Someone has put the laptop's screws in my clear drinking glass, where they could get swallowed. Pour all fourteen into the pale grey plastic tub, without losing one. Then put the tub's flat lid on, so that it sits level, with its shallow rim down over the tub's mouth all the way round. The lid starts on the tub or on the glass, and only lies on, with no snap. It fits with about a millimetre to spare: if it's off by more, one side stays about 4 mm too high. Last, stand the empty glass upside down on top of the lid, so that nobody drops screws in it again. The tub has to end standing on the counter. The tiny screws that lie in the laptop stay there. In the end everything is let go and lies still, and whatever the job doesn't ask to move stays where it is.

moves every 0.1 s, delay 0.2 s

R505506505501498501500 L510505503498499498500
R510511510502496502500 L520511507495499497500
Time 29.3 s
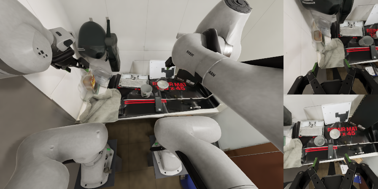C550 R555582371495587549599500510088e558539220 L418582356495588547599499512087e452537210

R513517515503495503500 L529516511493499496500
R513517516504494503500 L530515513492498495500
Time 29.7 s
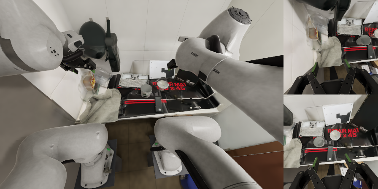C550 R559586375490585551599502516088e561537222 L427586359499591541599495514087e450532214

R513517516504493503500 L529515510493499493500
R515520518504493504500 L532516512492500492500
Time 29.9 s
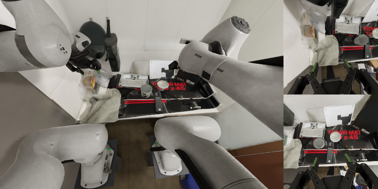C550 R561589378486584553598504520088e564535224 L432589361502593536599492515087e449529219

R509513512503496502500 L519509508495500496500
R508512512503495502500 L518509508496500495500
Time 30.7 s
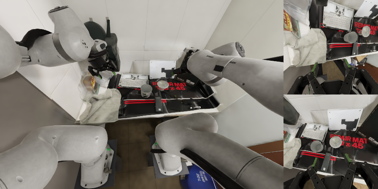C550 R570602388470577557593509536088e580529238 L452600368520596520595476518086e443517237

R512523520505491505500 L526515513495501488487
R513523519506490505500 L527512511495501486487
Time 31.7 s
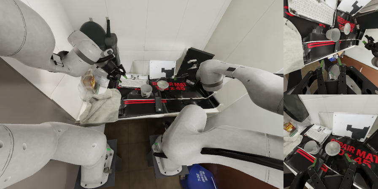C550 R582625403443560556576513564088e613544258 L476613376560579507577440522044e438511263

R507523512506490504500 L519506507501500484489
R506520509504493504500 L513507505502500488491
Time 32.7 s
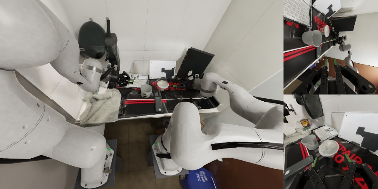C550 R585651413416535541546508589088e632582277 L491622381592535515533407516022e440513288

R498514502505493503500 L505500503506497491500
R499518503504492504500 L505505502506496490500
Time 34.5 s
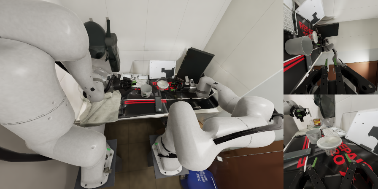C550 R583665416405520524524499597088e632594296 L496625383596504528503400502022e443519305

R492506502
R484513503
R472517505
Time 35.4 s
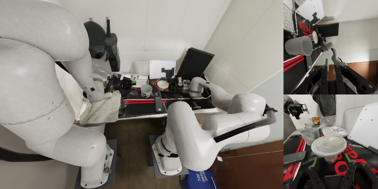C550 R568672419405520523523499597088e631595302 L496625383596504528503400502022e443519305

R489501504e498490509
R497499501e498487507
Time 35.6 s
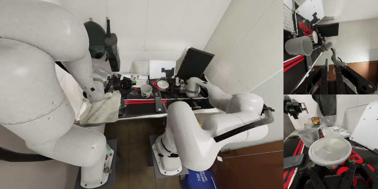C550 R563673420405520523524499597088e630596303 L496625383596504528503400502022e443519305

R501500499499501499460
R499500499499500500460
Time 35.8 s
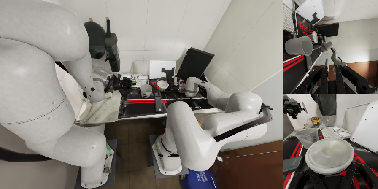C550 R561673421405520524524499597088e630595305 L496625383596504528503400502022e443519305

R499501499500500500460
R500500500500500500460
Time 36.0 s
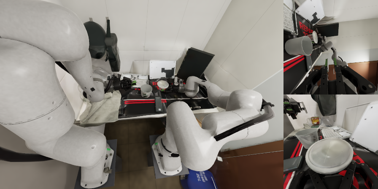C550 R561673421405520524524499597081e630593306 L496625383596504528503400502022e443519305

R500499500500500500460e499492504
R500498500500500500460e499490504
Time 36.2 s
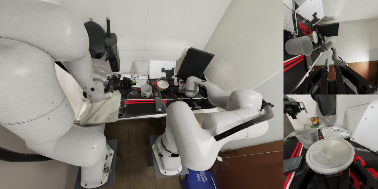C550 R560673421405520524524499597066e630593306 L496625383596504528503400502022e443519305

R499488499500500500460
R498477499
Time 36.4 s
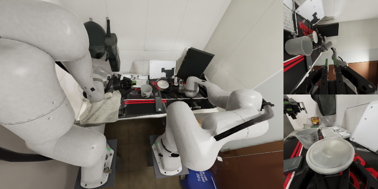C550 R561673421405520524524500597066e629592306 L496625383596504528503400502022e443519305

R496466495
R493461493500499500490
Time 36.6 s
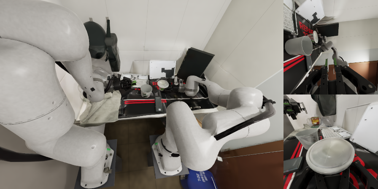C550 R560671421405520524524499597066e629589306 L496625383596504528503400502022e443519305

R485459489500495500490
R480461487499492500490
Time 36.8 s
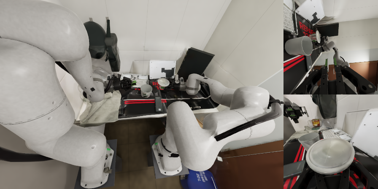C550 R560663420405520523524499597066e630585304 L496625383596504528503400502022e443519305

R475467482499489500490
R472471479500488500490e498489498
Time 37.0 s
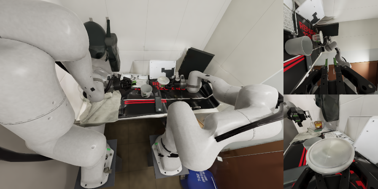C550 R556655418404520519519499598066e629580303 L496625383596504528503400502022e443519305

R471479478500488500490e499495500
R473484480500489500490
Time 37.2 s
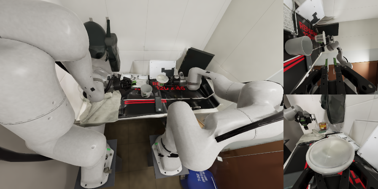C550 R551649414403521511511499599066e629576303 L496625383596504528503400502022e443519305

R480490485500492501490
R478492485499493500490
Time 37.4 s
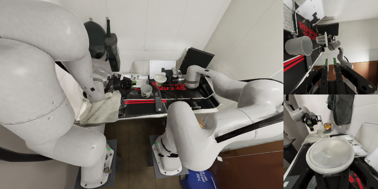C550 R545645409402521502502499600066e628575303 L496625383596504528503400502022e443519305

R475493482499492500490
R476494482500492499490
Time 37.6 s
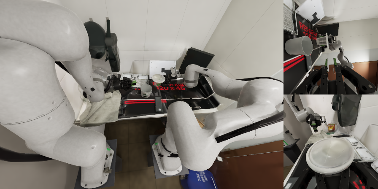C550 R540643406402520497496499600066e628574304 L496625383596504528503400502022e443519305

R478495484500494499490
R478496484500495500490e501501499
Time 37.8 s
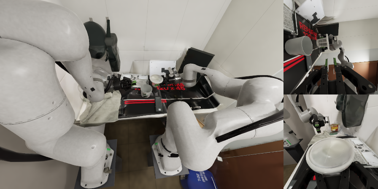C550 R535642402403520491490500600066e627573305 L496625383596504528503400502022e443519305

R477497482500496500490e501503498
R487498492
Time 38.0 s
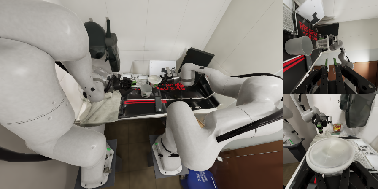C550 R531641399403521486486500599066e627572306 L496625383596504528503400502022e443519305

R491498493500499500490
R491498492
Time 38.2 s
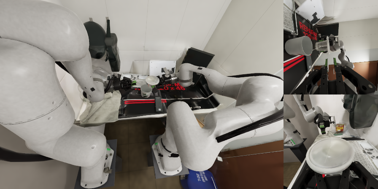C550 R526641396404521484483500599066e627573306 L496625383596504528503400502022e443519305

R487499491
R490500494
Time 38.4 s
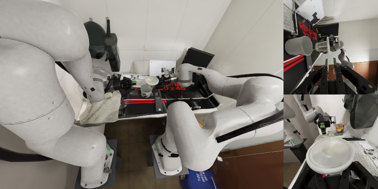C550 R525640395404521483483500598066e627573306 L496625383596504528503400502022e443519305

R493499495
R495498495500499500490
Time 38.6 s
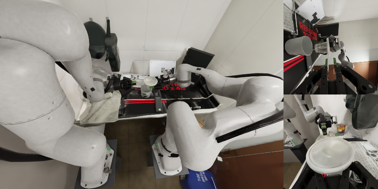C550 R522640393404521483482500598066e627573306 L496625383596504528503400502022e443519305

R494498496
R494499496
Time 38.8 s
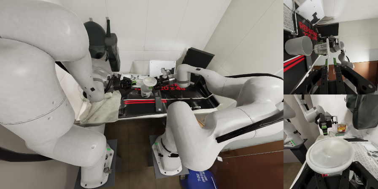C550 R521640392404521483482500598066e627572305 L496625383596504528503400502022e443519305

R494500496
R496499497
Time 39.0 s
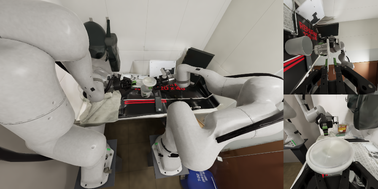C550 R520640391404521482481500598066e627572306 L496625383596504528503400502022e443519305

R498499499
hold
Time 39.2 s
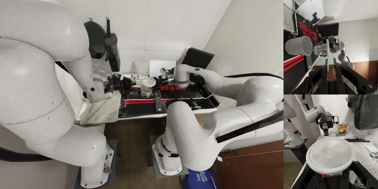C550 R518640390404521482481500598066e627572306 L496625383596504528503400502022e443519305

hold
hold
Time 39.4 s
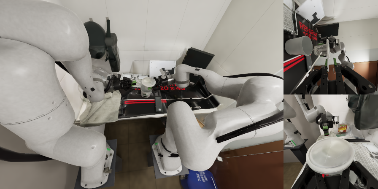C550 R518640390404521482481500598066e627572306 L496625383596504528503400502022e444519305

L507503504
L514506508
L524508511
L527507511
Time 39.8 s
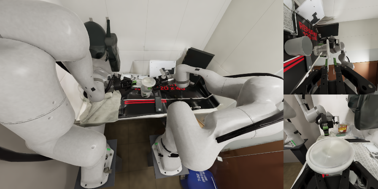C550 R518640390404521482481500598066e627572306 L498626384596503528503400501022e444520306

L522503508
L516501505
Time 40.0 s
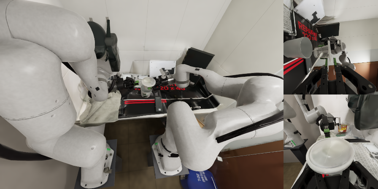C550 R518640390404521482481500598066e627572306 L503627386596503527503400501022e446521309

L509500503
L507500502
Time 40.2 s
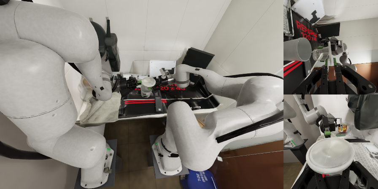C550 R518640390404521482481500598066e627572305 L507628388596503528503400501022e448521309

L504500502
L502499501
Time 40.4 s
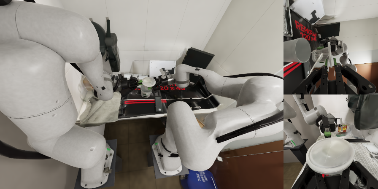C550 R518640390404521482481500598066e627572305 L509628388596503528503400501022e448521310

L501499500500500501478
L500499500500500501478
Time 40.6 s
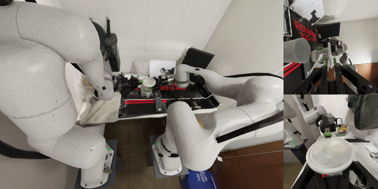C550 R518640390404521482481500598066e627572305 L510628388596503528503400501022e449522310

L500498500500500501481
L500498499499500500492
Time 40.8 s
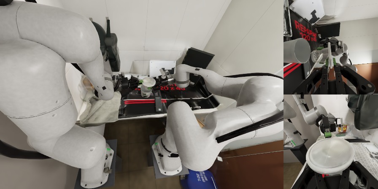C550 R518640390404521482481500598066e627572305 L510628389596504528503400501013e449521309

L500497499499500500495
L500496499500500500495
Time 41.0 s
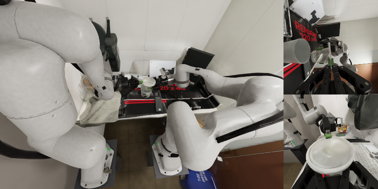C550 R518640390404521482481500598066e627572305 L510627389596504528504400501005e449521309

L500493499500500500495
L500490499
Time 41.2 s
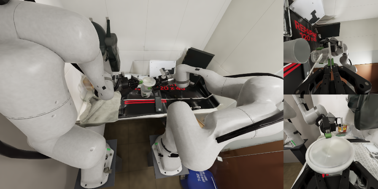C550 R518640390404521482481500598066e627572305 L510627389596504528503400501005e449521309

L492490496499498501495
L484492492499496502495
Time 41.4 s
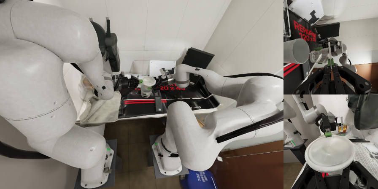C550 R518640390404521482481500598066e627572305 L510626389596503528503400501005e448520308

L473495487499493502495
L469495485499492502495
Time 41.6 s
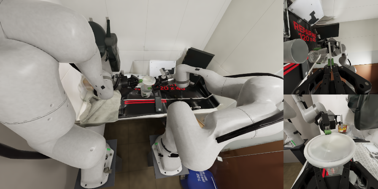C550 R518640390404521482481500598066e627572305 L508624388595504530504400502005e447519305

L466497484499492502495
L469497485500494502495
